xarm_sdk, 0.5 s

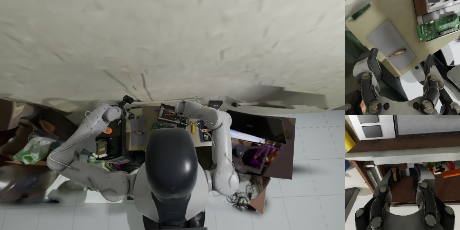R 448 -98 22, 0 0 -100, 28 96 0, 35. L 433 260 206, 21 -36 -91, -51 -83 21, 77. Camera 70 -22 1280, 31 0 -95, -5 -100 -2
right.set_servo_cartesian([448.0, -97.7, 22.0, -179.9, 0.0, 164.0])
right.set_gripper_position(246)
left.set_servo_cartesian([432.7, 260.3, 206.0, 167.0, -20.8, -27.0])
left.set_gripper_position(544)

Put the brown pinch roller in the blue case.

right.set_servo_cartesian([447.9, -97.7, 5.0, -180.4, 0.0, 163.5])
right.set_gripper_position(250)
left.set_servo_cartesian([432.6, 260.2, 206.0, 167.0, -20.8, -27.0])
left.set_gripper_position(546)
